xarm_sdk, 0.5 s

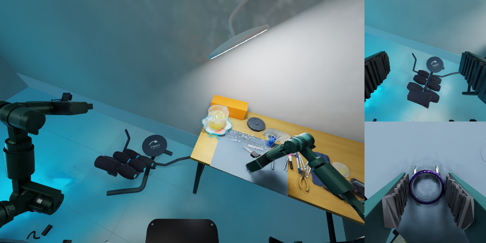R 425 -373 25, 19 13 -97, 51 -86 -1, 39. L 551 449 340, 74 -2 -67, -3 -100 0, 80. Base. Camera 59 1 830, 64 0 -77, 0 -100 0
right.set_servo_cartesian([425.3, -372.7, 25.3, -179.2, -13.1, 30.7])
right.set_gripper_position(416)
left.set_servo_cartesian([551.3, 448.7, 340.2, -179.6, -47.8, -1.8])
left.set_gripper_position(850)
base.move(0.0, 0.0, 0.0)

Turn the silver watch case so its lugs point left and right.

right.set_servo_cartesian([424.6, -381.3, 22.8, -179.2, -13.3, 50.8])
right.set_gripper_position(295)
left.set_servo_cartesian([551.2, 448.8, 340.1, -179.7, -47.8, -1.8])
